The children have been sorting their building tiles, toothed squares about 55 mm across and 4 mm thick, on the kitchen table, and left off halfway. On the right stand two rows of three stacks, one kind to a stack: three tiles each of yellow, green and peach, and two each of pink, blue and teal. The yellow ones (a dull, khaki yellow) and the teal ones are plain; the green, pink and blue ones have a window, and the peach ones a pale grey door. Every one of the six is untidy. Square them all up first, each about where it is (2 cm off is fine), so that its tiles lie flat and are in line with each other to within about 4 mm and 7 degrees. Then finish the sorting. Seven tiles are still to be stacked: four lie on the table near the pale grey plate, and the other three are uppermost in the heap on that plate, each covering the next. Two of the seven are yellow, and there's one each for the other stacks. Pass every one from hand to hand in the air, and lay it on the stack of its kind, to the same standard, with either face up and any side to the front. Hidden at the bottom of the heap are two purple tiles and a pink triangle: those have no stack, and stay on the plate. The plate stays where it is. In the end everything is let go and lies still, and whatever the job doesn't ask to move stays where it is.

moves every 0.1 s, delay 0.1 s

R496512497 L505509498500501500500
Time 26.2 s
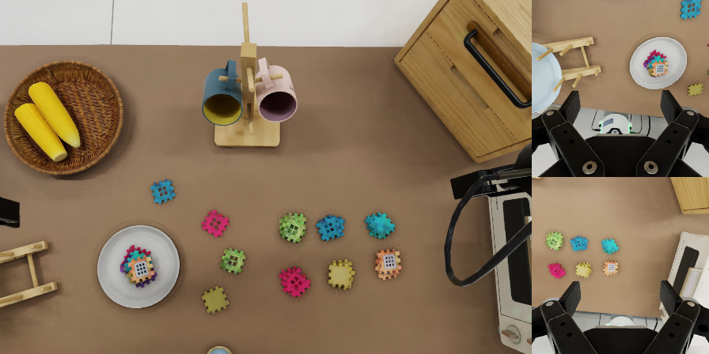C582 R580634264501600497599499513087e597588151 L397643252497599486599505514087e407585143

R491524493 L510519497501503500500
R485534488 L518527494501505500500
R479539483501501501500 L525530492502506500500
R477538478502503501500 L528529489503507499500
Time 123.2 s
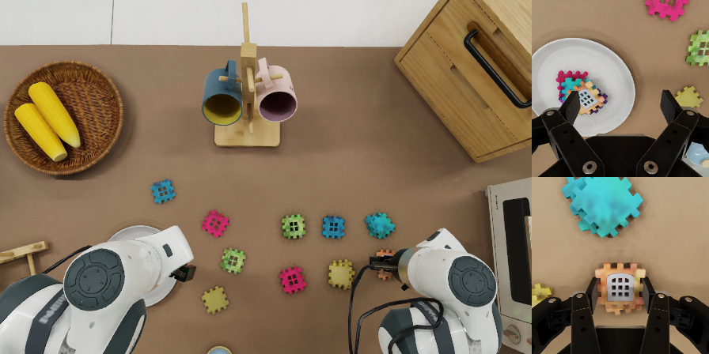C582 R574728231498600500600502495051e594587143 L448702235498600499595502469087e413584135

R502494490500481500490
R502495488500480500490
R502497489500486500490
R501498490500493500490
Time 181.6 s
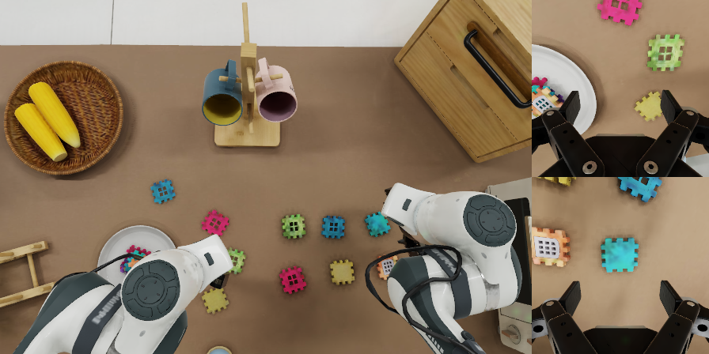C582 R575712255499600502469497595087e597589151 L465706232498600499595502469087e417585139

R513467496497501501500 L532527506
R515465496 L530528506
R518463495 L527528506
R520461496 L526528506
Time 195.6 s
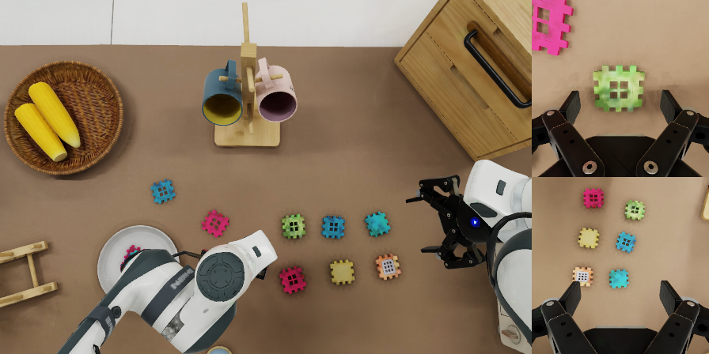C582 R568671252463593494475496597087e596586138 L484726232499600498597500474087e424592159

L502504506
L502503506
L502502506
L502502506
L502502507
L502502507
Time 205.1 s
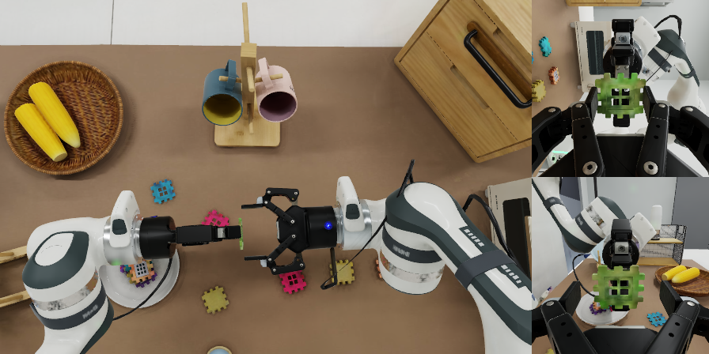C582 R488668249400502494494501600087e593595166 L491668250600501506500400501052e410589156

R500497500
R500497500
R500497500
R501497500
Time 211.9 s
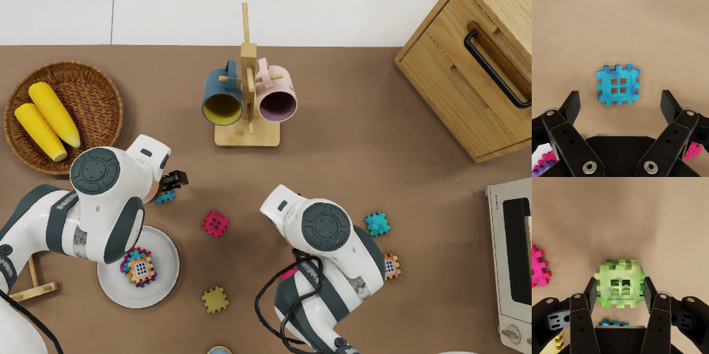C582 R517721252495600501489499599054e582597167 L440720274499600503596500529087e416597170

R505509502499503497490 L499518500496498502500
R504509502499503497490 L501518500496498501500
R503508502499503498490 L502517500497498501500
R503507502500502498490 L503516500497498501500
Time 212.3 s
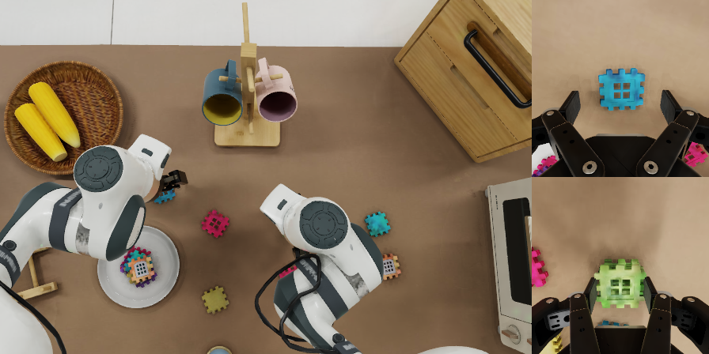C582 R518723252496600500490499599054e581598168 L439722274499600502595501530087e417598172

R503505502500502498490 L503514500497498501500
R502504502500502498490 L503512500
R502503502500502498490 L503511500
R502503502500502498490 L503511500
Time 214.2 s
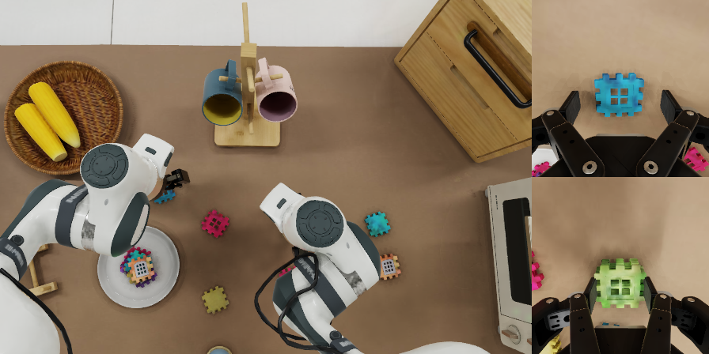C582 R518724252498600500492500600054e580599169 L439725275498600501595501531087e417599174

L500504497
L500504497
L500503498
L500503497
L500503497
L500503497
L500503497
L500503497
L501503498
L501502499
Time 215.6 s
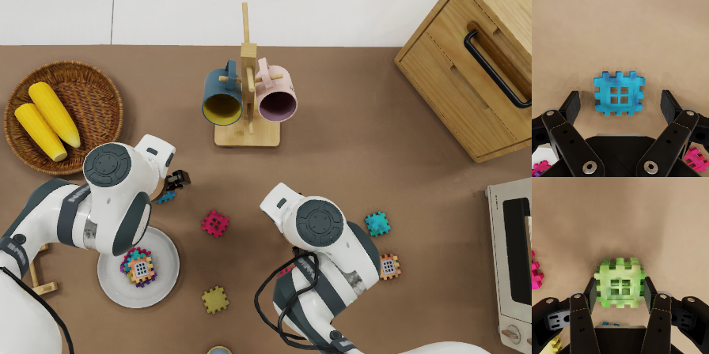C582 R518724252498600500492500600054e580599169 L440726274498600500595502532087e418600174

R500499500500499500522 L500501501500500500460
R500499500500499500522 L500501500500500500460
R500499500500500500511 L500501500500500500472
L501501500500500500488
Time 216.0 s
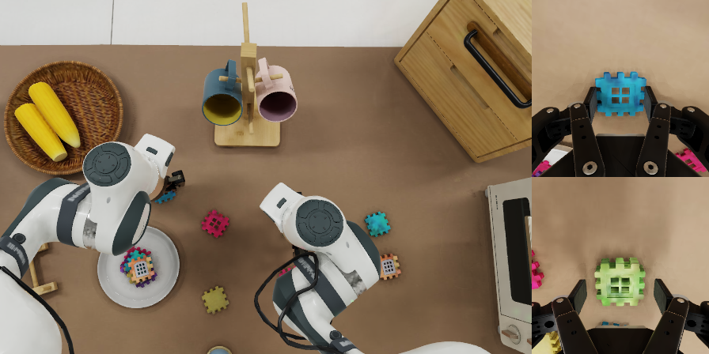C582 R518724252498600500492500600076e580599169 L439725274497600500595503532053e418600175

L501502499500500500490
L501501499500500500490
L500501499500500500490
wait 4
R499493499500500503511 L501493499501501497490
R499487499500500505511 L502485498501501495490
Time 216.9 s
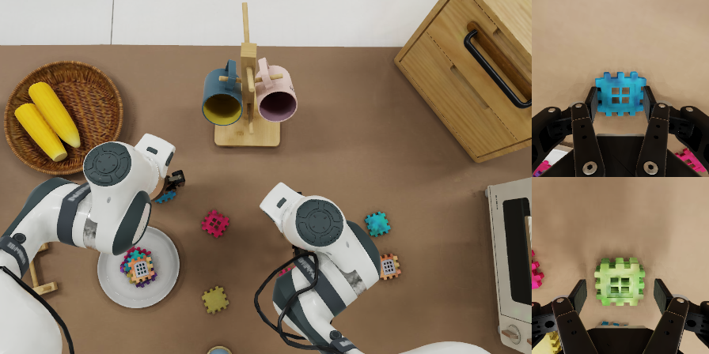C582 R518724253498600500492500600076e580599169 L439725274497600500595503532052e418600174

R497476499499500513510 L507472496503502487490
R496467498498499520500 L512459493504504479490
R496462497499499525500 L515451488505505474490
R498462497500499527500 L516449483507506473490
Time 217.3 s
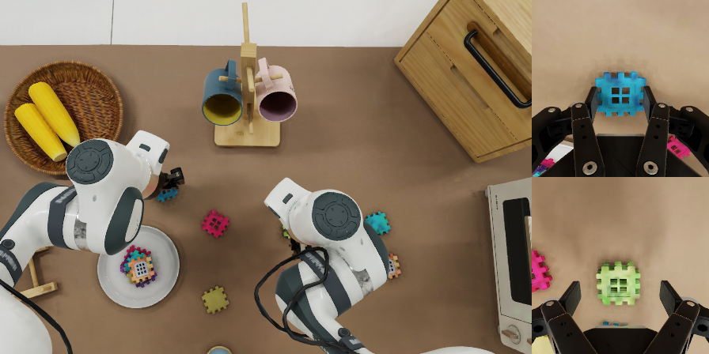C582 R516718253486599497494502600087e583597167 L442720275509600501594491532052e416598172

R497463495501499527500 L518452478507506473490
R495465494502499527500 L521454474508506473490
R494466494502499526500 L523457473507506473490
R493467494502500526500 L524459472507505474490
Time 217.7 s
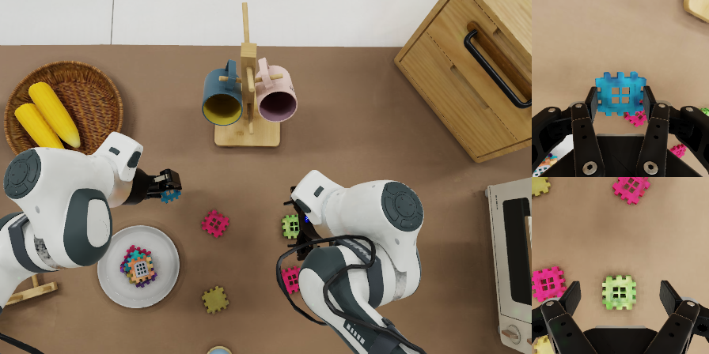C582 R513706253459591495493502600087e588593162 L449707273537593505589463527052e412592164

R493467494501500525500 L524460473508505474490
R492466494501500525500 L525461474508505474490
R492466494501500525500 L525461474509505474490
R491467494501500526500 L525462474509504474490
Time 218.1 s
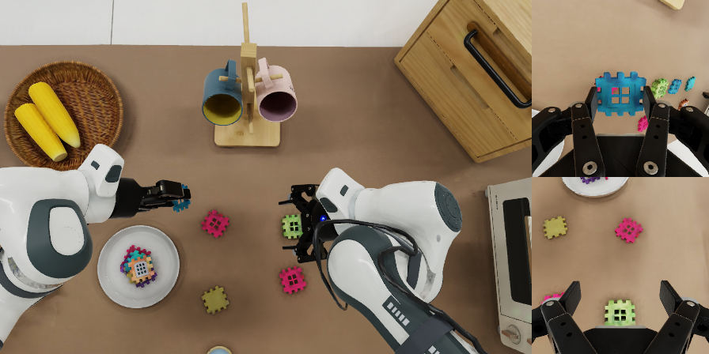C582 R508695252436577494493502600087e591591158 L458696267561579507576439522052e410589157

R490468494501500526500 L526463475509504474490
R490469495501501526500 L526464475509503474490
R488470496501501526500 L527466476509503474490
R488470496501501525500 L526467477509502474490
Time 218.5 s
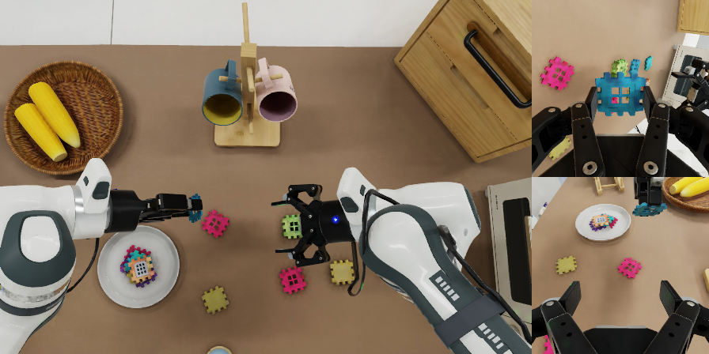C582 R503685251417556493493502600087e592591157 L468686261581559507557419516052e410587153

R486472497501502525500 L527468478509502474490
R485473498501502526500 L527469479509501474490
R484478499501503525500 L526471481509501476490
R485484501500503522500 L522475484509500478490
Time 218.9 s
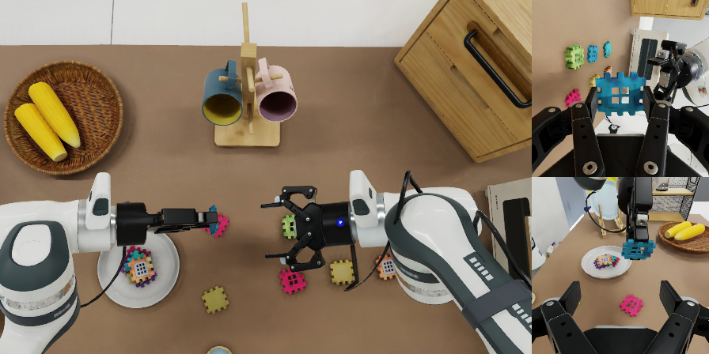C582 R497674249406532492492502600087e593591158 L478676255594534505533406510052e409587152

R488489502500503519500 L518480488508499482490
R494496503501502512500 L510488493506498488490
R495498504501503512500 L508492496506498488490
R495498505501503512500 L508493498506498488490
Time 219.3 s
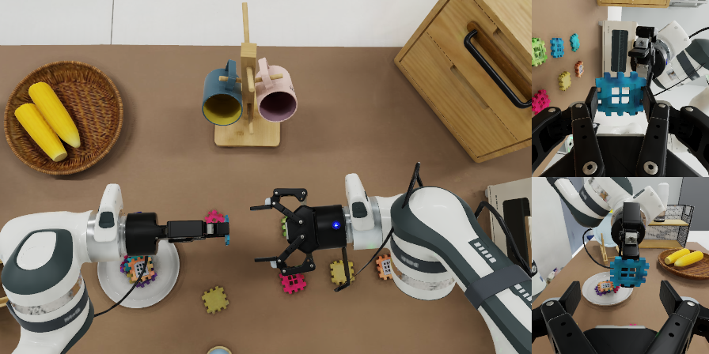C582 R492669248402515491492502600087e594592161 L485670250598517504517402506052e410587152

R494498505501503513500 L508495499505498487490
R496500505501503511500 L508497500505498489490
R497501506501503510500 L506498501505498490490
R497502507501504507500 L506498502504497493490
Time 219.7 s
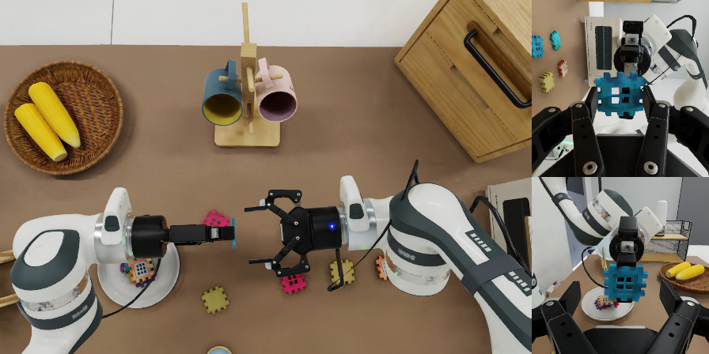C582 R489667247401505491491502600087e594594164 L488668249600506503506400504052e410588154

R497502507502504505500 L506498503504497496490
R496502507502504503500 L506498503504497498490
R497502507502503502500 L505497503504497499490
R499502508502503501500 L503498504503496499490
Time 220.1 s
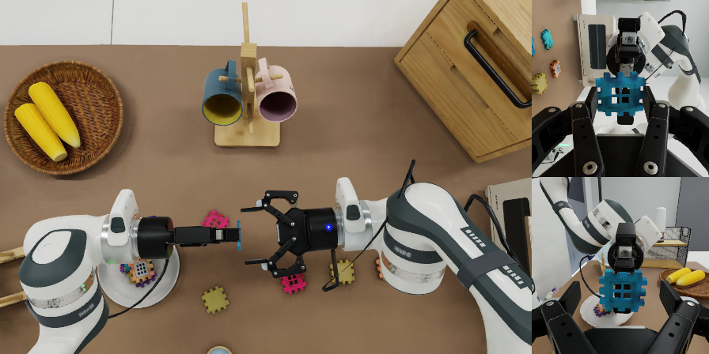C582 R488666247400501491491502600087e594594165 L491668248600502502502400503052e410589156

R500503508502503501500 L501498505503496499490
R501504509501504501500 L499499505503496499490
R502505508501504501500 L499500505503496500490
R502505508501504501500 L499500505503496500490
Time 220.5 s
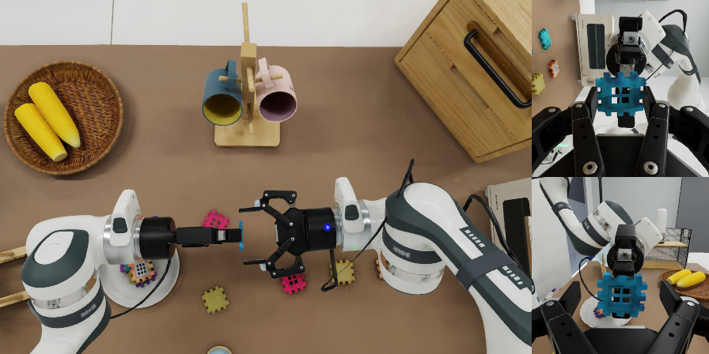C582 R487666247400500491491501600087e594594165 L491668248600501502501400503052e410589156

R502506508501504501500 L499500505503496500490
R502506508501503501500 L499500505503496500490
R502506508501503501500 L499500505503496500490
R502505508501503501500 L499501504503497500490
R502505508501503501500 L498502502502497501490
R502505508502503501500 L498503501
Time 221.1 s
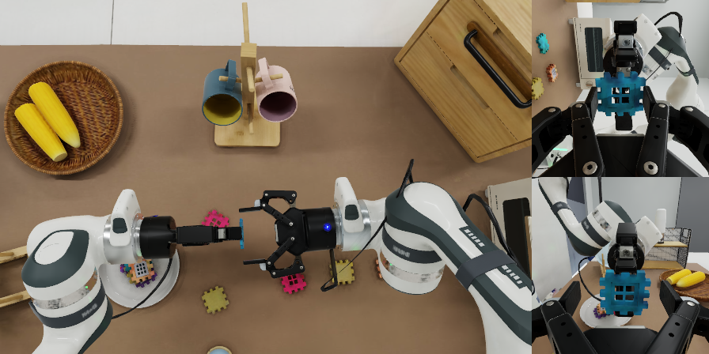C582 R487666247400500491491501600087e594595166 L492667249600500504500400501052e410589156

R502505507502503501500 L497503501
R502505507502503501500 L498503500
R502505507501503501500 L498503500
R502505507501503501500 L498502500
R502505507501503501500 L498502500
R502505507501503501500 L498502500
R502505507501503501500 L498502500
R502504507502503500500 L497502500
R501504506501503500500 L498502499
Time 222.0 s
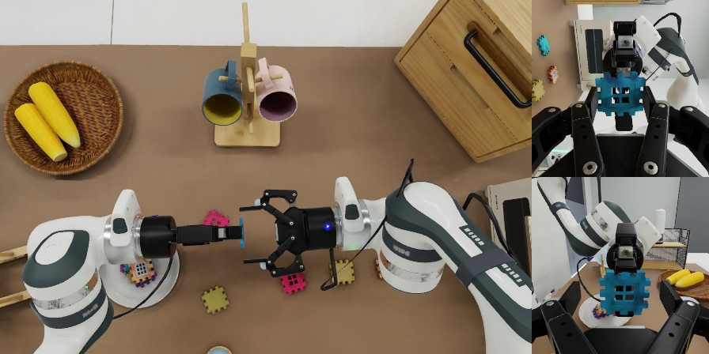C582 R487666248400499492492501600087e594595166 L492667249600500505500400501052e410589156

R500503504 L498501499
R500502503 L498500499
R500502502 L498499499
R500502502 L498499499
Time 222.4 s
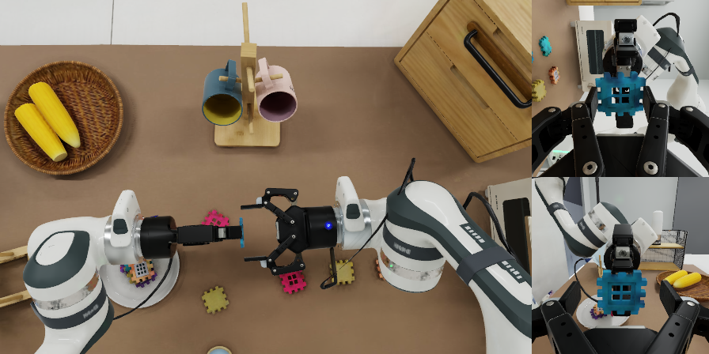C582 R488667248400498493493501600087e594595167 L492668249600501505501400501052e410589156

R500502502 L498499499
R500502502501501499460 L498499499
R500502502501501499460 L498499499
R500502501501501499460 L498499499
R500502501500501499474 L499499499
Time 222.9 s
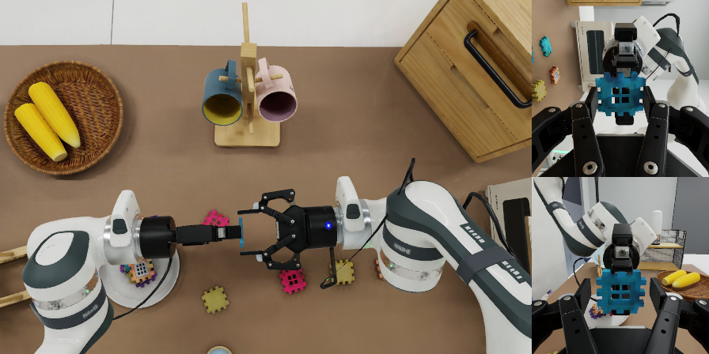C582 R488667249400499494494500600060e594595167 L491668250600501506501400501052e410589156

R500501500500501499490
R500502501500501499490
R500502501500501499490
R501502501
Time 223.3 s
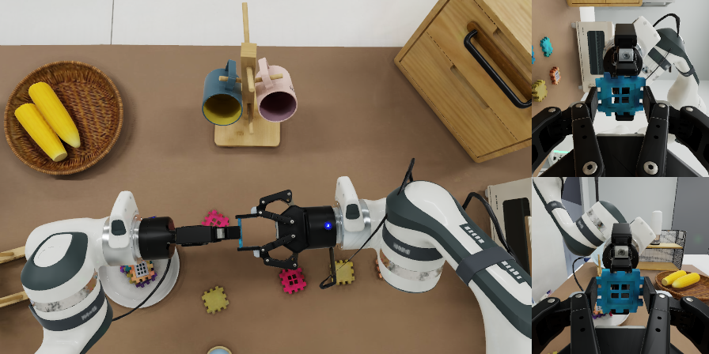C582 R487667249400499494494500600052e594595167 L491668249600501506501400500052e410588155

R501502501
R501502501
R501502501
R501502501
R501502501
R501502501
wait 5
L501499499500501499536
L501499499500501499536
L501499499500501499536
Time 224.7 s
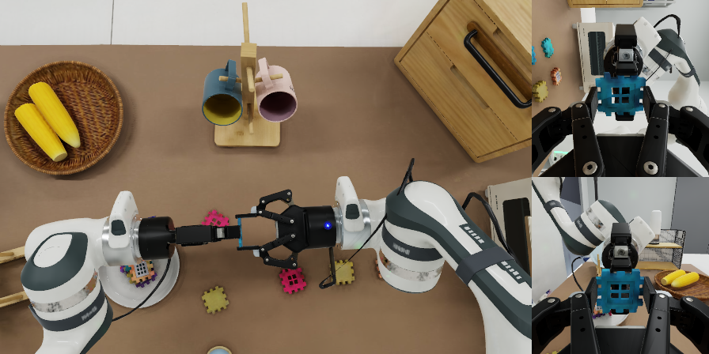C582 R488667249400500495495500600052e594595167 L491668250600502506502400500057e410588155

R500498497 L500499499500501499524
R499496495 L498499501500500499512
R498496495 L497499501
R498496495 L497499501
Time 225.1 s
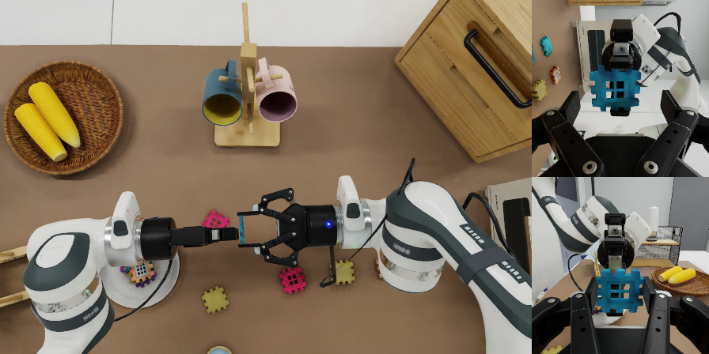C582 R488668250400501496496500600052e594595167 L492668249600502506502400500087e410588155

R499496495 L497499501
R499496496 L497499501
R499496496 L497499501
R499496496 L497499501
R499496496 L497500501
R507498496500499498490 L491502499499499503500
R515500497500499495490 L485505496499499506500
R526507498500500487490 L479513487497498514500
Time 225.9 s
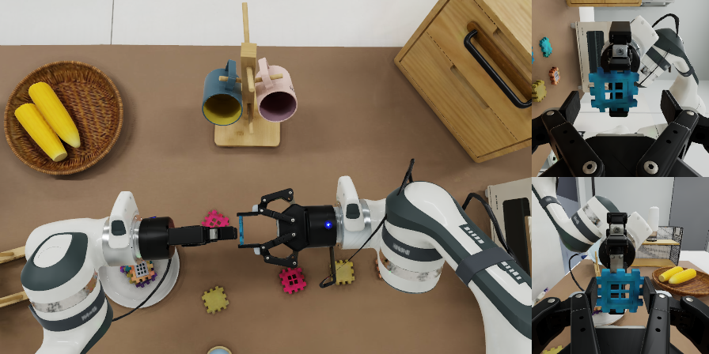C582 R488668250400501496496500600052e594595166 L491667249600501507501400500087e410588154

R536514499499500480490 L476520479495497521500
R541519499498501475490 L477526473493496527500
R542520498498502473490 L479527469492495529500
R540523497497502472490 L482529467492494530500
